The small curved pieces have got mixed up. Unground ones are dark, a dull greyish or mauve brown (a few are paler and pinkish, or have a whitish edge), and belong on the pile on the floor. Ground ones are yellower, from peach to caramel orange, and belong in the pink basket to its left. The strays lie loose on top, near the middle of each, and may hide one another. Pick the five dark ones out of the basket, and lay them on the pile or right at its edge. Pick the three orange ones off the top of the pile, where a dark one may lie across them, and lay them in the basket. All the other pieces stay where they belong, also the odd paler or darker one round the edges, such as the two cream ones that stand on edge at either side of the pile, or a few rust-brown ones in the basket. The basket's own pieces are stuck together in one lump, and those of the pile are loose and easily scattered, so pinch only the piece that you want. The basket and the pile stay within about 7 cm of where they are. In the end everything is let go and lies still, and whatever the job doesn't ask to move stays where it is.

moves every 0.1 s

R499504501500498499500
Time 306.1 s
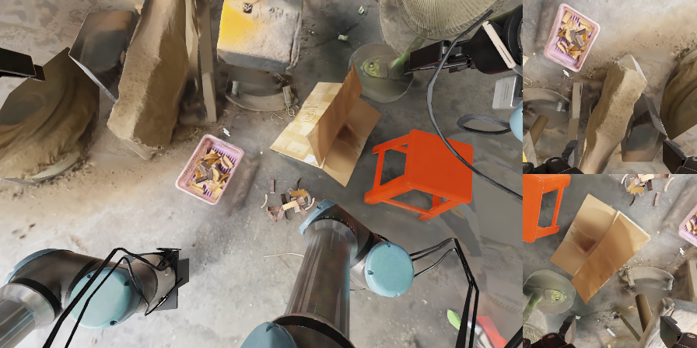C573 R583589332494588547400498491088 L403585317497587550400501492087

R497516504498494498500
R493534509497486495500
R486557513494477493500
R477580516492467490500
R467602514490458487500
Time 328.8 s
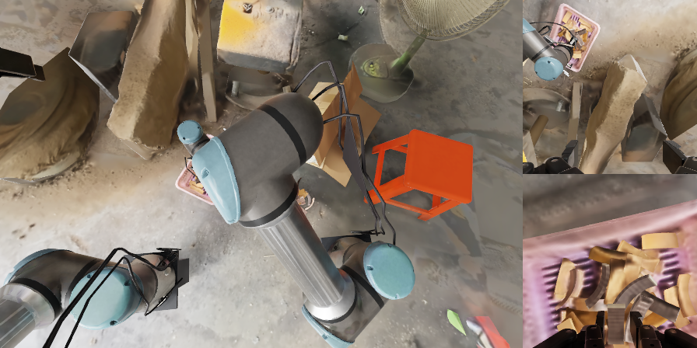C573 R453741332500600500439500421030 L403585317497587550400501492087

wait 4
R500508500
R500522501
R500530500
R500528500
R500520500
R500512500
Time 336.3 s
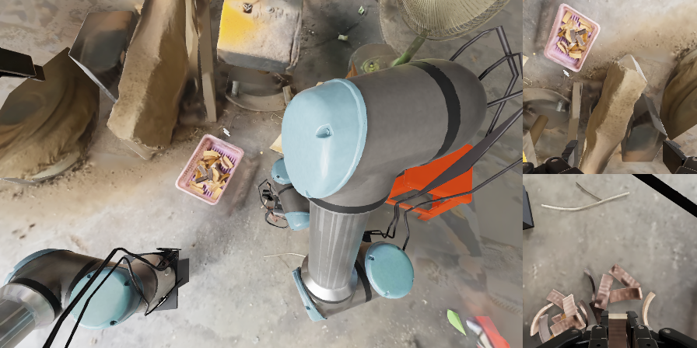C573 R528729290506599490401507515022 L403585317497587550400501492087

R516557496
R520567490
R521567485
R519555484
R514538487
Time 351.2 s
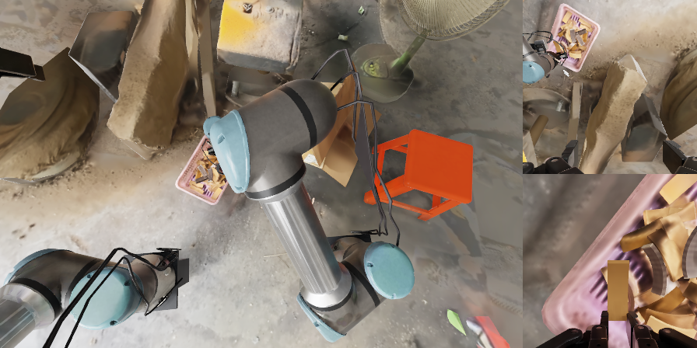C573 R471745348500599512403503475022 L403585317497587550400501492087

R497519501501508500490
R498509500500504501490
R499504500
hold
hold
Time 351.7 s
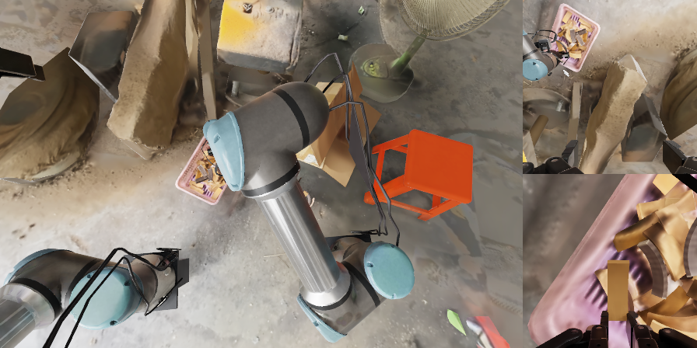C573 R470749348500599512402503482022 L403585317497587550400501492087

hold
hold
hold
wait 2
R500499500500500499514
R500499500500500499509
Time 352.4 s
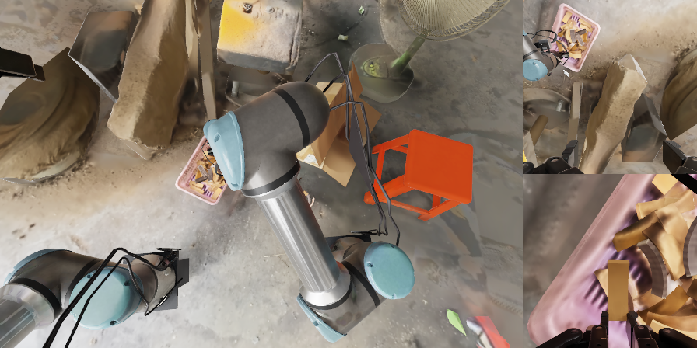C573 R470749348500599512402502482022 L403585317497587550400501492087

R500499500500500499509
R499499501501500500509
R499493500501500500509
R499487500
R500486499
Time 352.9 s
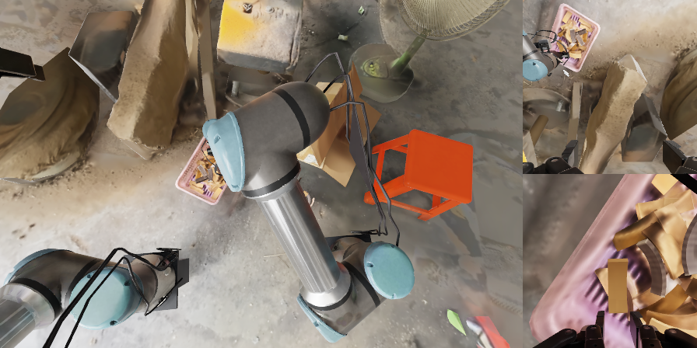C573 R470748348500599512402503482031 L403585317497587550400501492087

R500483498
R501481498
R500483498
R500488498
R500493498
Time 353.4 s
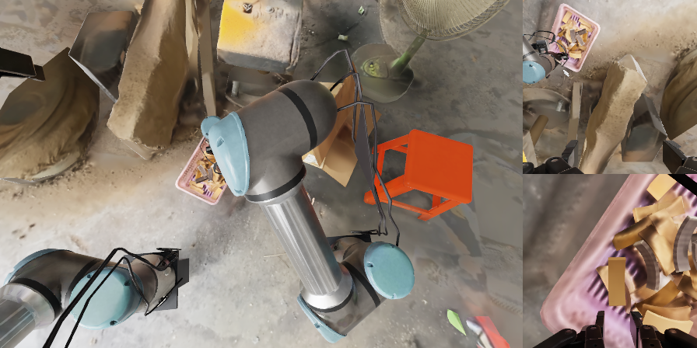C573 R470743348500599513402503482031 L403585317497587550400501492087

R501496499
R501499499
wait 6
R492501496501496499500
R472503484505487495500
R446505467509476490500
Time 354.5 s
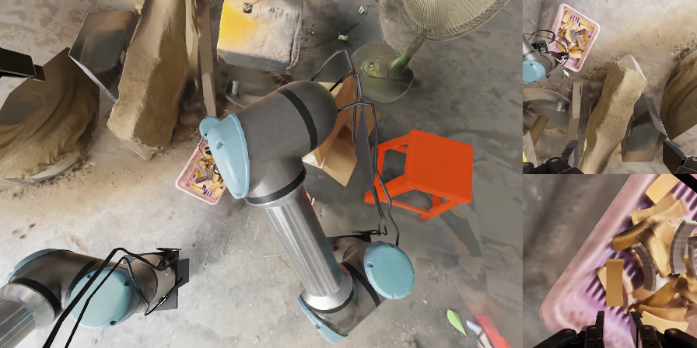C573 R468742346501599514402504479031 L403585317497587550400501492087

R424507450514466486500
R414507440516462484500
R424505444514466486500
R445504458511475490500
R466502472507485494500
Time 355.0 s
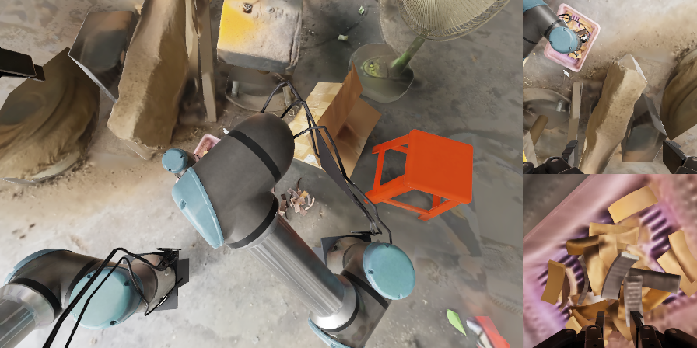C573 R446744332507596529416521450031 L403585317497587550400501492087

R483502484504492497500
R492501492502496499500
R496501496
R498501498
hold
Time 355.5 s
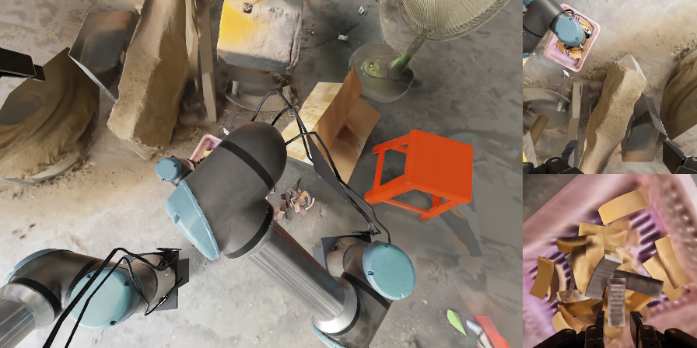C573 R443744329507595532419524446031 L403585317497587550400501492087

hold
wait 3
R501507503
R502521508
R503528510
R502525509
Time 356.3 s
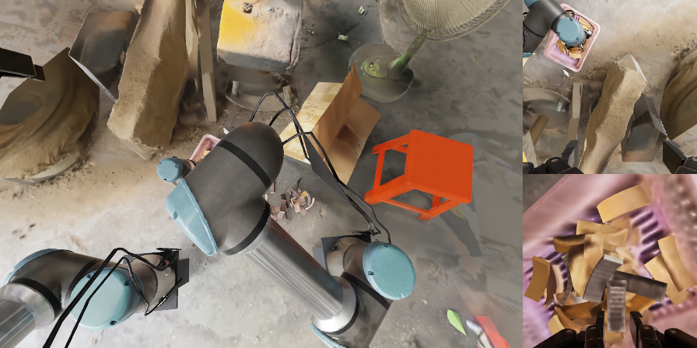C573 R443748330507595532419524446031 L403585317497587550400501492087

R502518506
R501510503
R501505502
R500502501
hold
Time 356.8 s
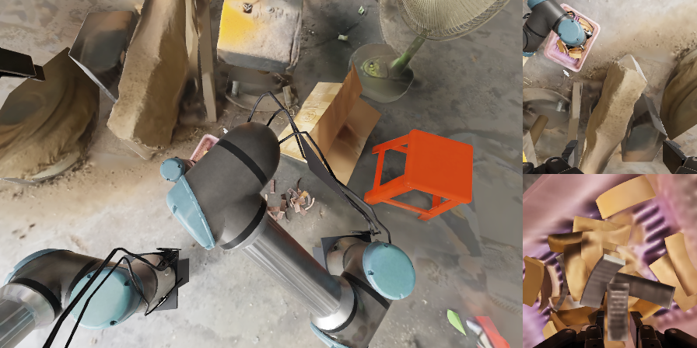C573 R444751331507595532419524446031 L403585317497587550400501492087

hold
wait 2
R500500500500499500470
R500500500500499500470
R500500500500500500470
R500500499
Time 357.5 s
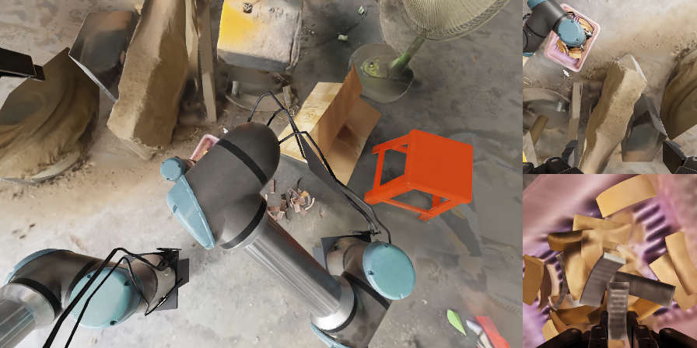C573 R443751332507595532420524446022 L403585317497587550400501492087

R500494498500500499478
R500488497500500499479
R500488497500500499479
R499483498
R499480498
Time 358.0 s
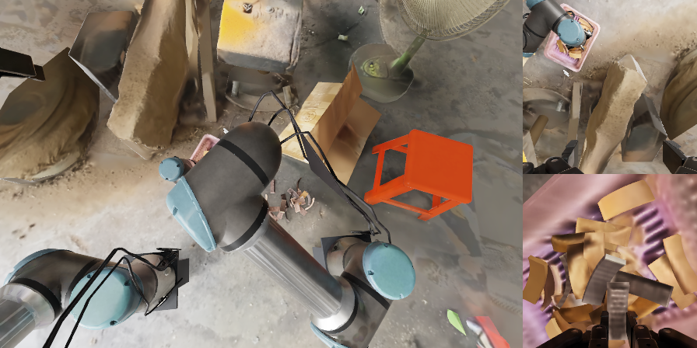C573 R444749331508595531420525445022 L403585317497587550400501492087

R500483498
R501481498
R502479498
R501483498
R503481498
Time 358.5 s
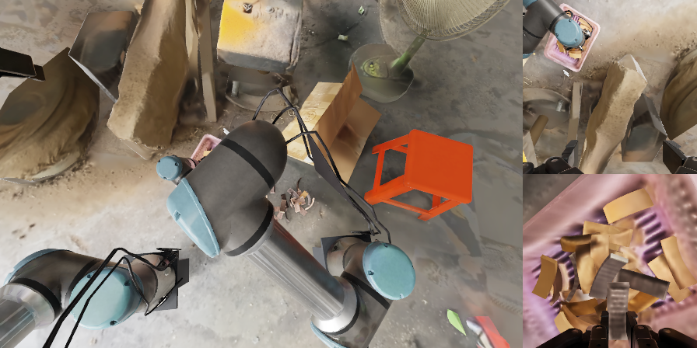C573 R444744330508595531420525445022 L403585317497587550400501492087

R504480498
R504483499
R506482499
R508481500
R507484500
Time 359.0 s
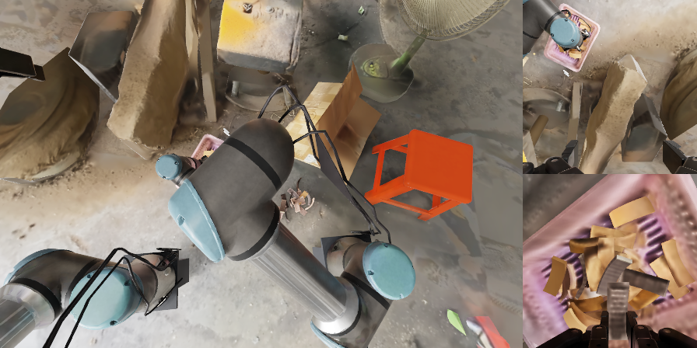C573 R446739330508595531420525446022 L403585317497587550400501492087

R508483500
R508481500
R507484500
R508483500
R508482500
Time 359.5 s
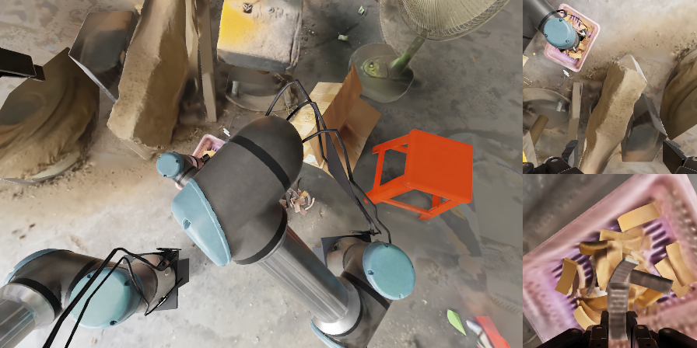C573 R448734329508595532420525446022 L403585317497587550400501492087

R507485500
R505488500
R503492500
R501495500
R500497500
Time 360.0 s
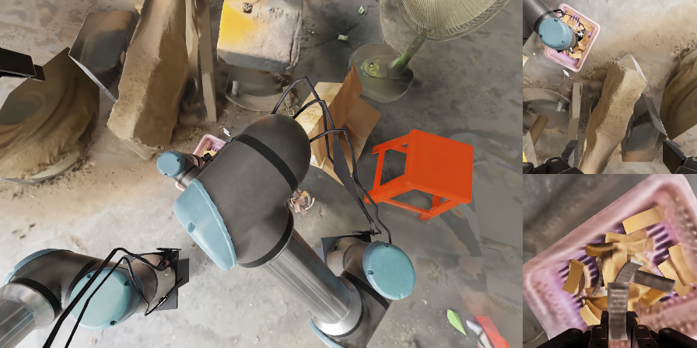C573 R449732329508595532420525446022 L403585317497587550400501492087

R500498500
hold
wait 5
R506501501499502501490
R525504505499506502490
R552508508498513504490
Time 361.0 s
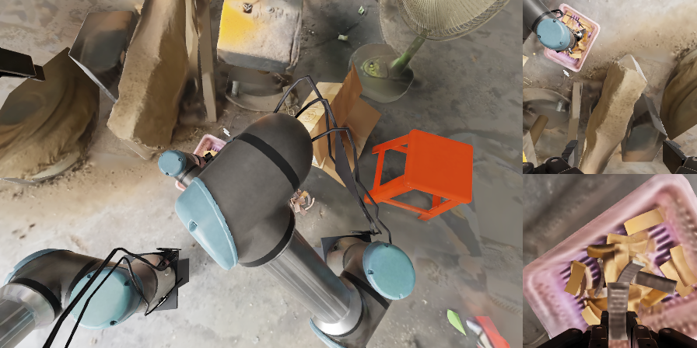C573 R452731330508595531419524447022 L403585317497587550400501492087

R584511508497521507490
R613512504496528509490
R635510494496534512490
R609506492497528510490
R615501480497531511490
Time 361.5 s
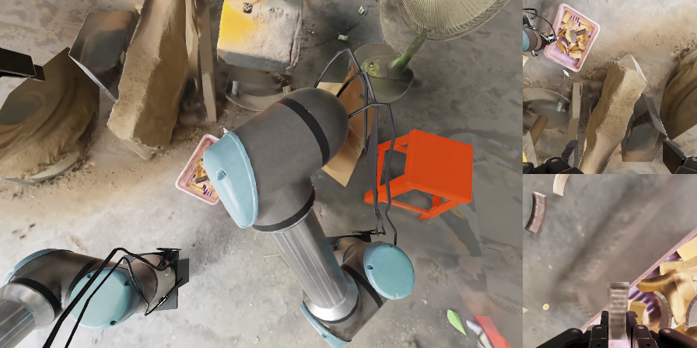C573 R480735331507596526407515468022 L403585317497587550400501492087

R615494467497533511490
R619487455497537512490
R592487461497529510490
R584482455498529510490
R572479453498527509490
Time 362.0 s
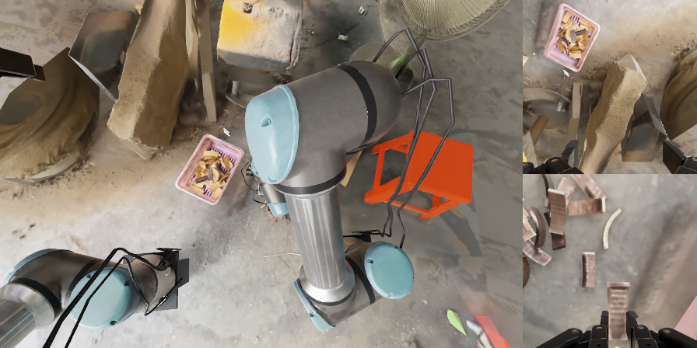C573 R515732320504598521400503502022 L403585317497587550400501492087

R562478454499525509490
R548480461499521507490
R531485473499514505490
R518491484500509503490
R509495492500505502490
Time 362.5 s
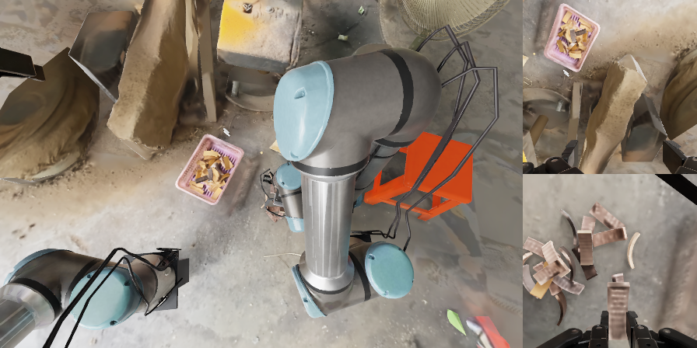C573 R528727309501598519402497521022 L403585317497587550400501492087

R504498496
R502499499
hold
hold
hold
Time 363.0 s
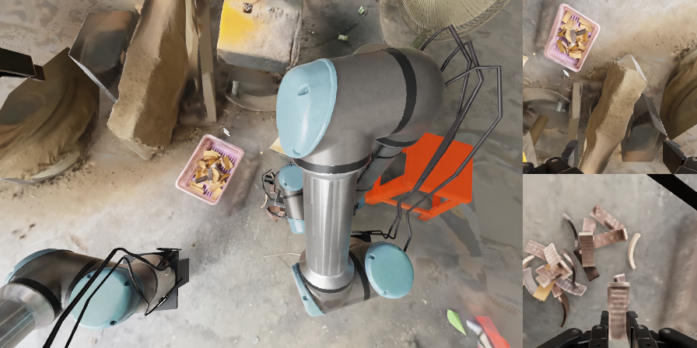C573 R529726309500598519403496523022 L403585317497587550400501492087

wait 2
R500504500
R503513502
R508527504
R513542504
R518554502
R521562497
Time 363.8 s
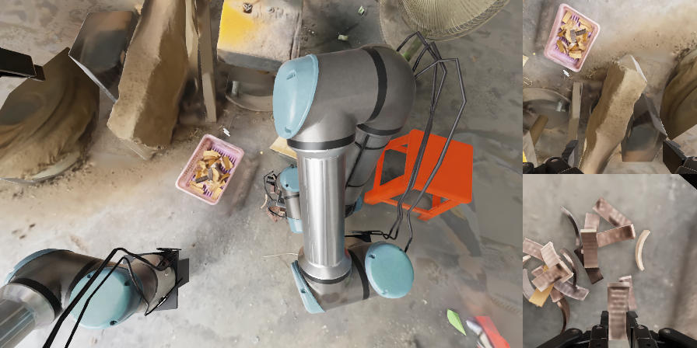C573 R532735310500598519403496523022 L403585317497587550400501492087

R522562492
R520557489
R516544488
R511530491
R506518494
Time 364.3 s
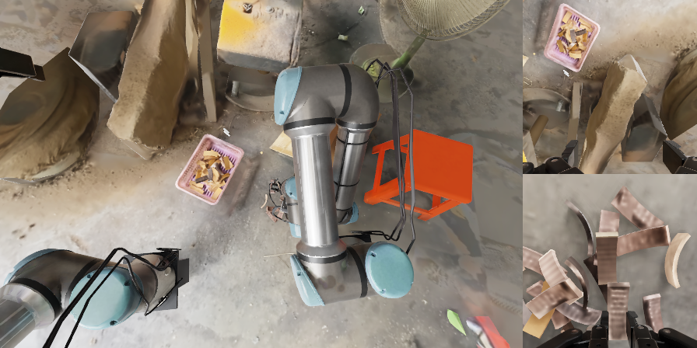C573 R537750307500598519403496523022 L403585317497587550400501492087

R503509497
R501504499
R500502500
hold
hold
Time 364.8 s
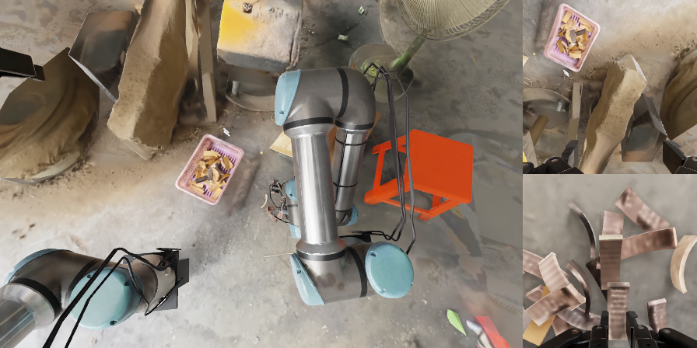C573 R537752306500598519403496523022 L403585317497587550400501492087

hold
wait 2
R500500500500500500514
R500499500500500500510
R500499500500500500510
R500499500500500500510
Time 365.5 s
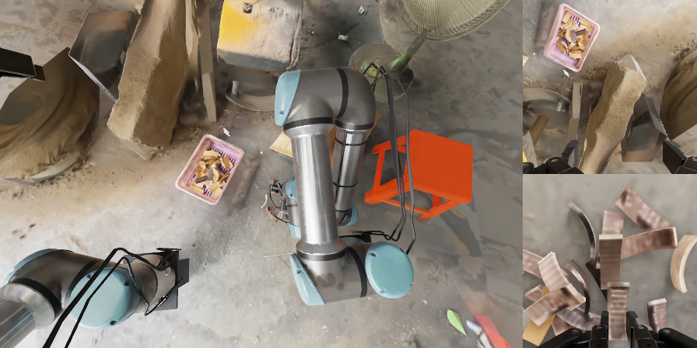C573 R537752306500598519403496523028 L403585317497587550400501492087

R500493499500500500510
R500487498
R500487498
R500483497
R500481497
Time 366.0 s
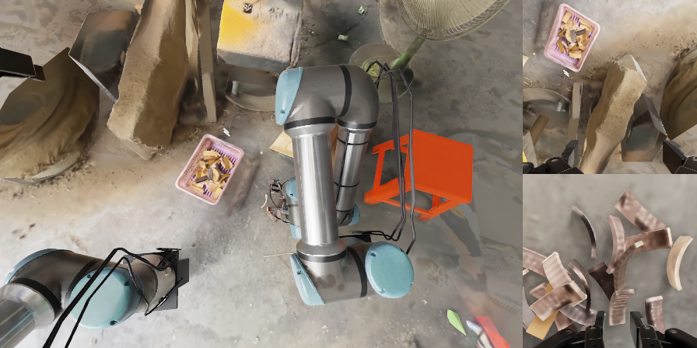C573 R537749306500598519403496523031 L403585317497587550400501492087

R500483497
R500487498
R500492499
R501495499
R501498500
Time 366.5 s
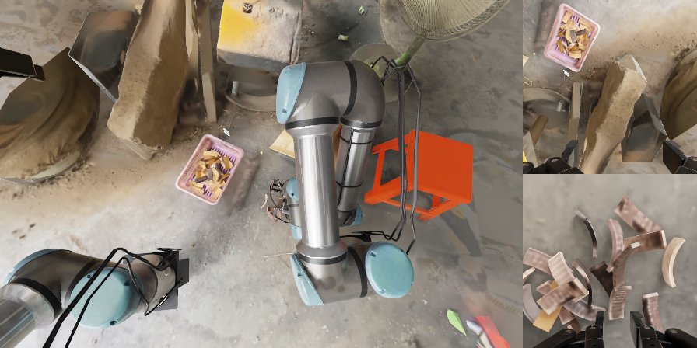C573 R537746305500598519403496523031 L403585317497587550400501492087

hold
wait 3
R501500499499503500500
R505501497495511502500
R510502494491523504500
R516502490485537506500
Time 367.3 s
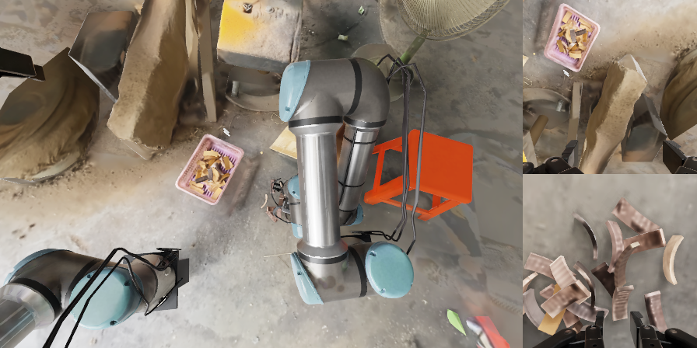C573 R539745305501599516405495531031 L403585317497587550400501492087

R520501485481549507500
R522499481477558508500
R522496478475562507500
R519493477475561506500
R515491478478554505500
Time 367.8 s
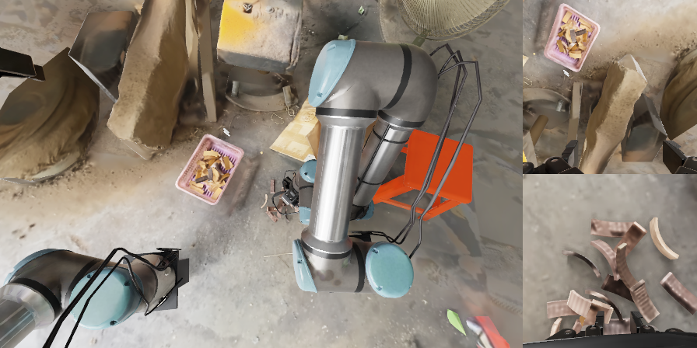C573 R545745300496600494438502578031 L403585317497587550400501492087

R510491482483542503500
R506493488488528502500
R503496493493517501500
R501498496496509500500
R500499498498504500500
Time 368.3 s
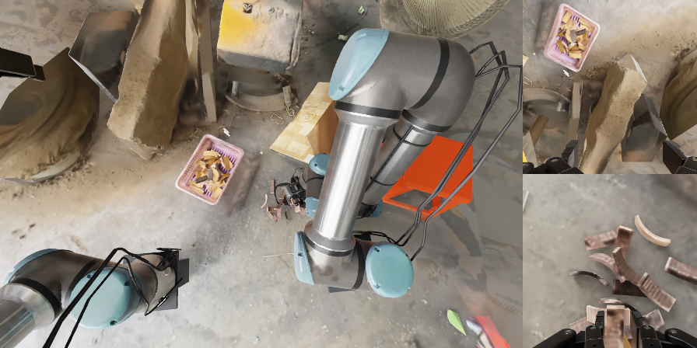C573 R547743296490598484463512592031 L403585317497587550400501492087

hold
hold
hold
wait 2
R500508500
R498522497
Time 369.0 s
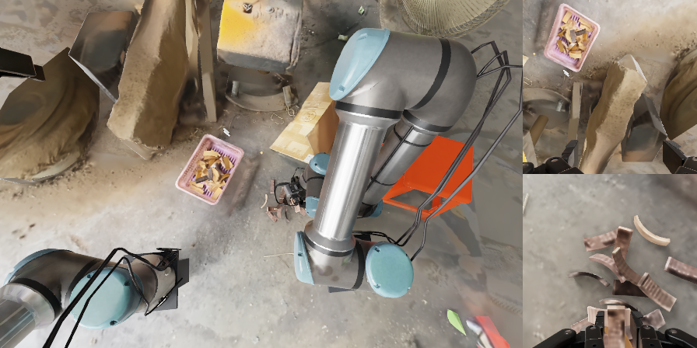C573 R547743296490598483464512593031 L403585317497587550400501492087

R497530495
R497526495
R498519496
R499511497
R499506498
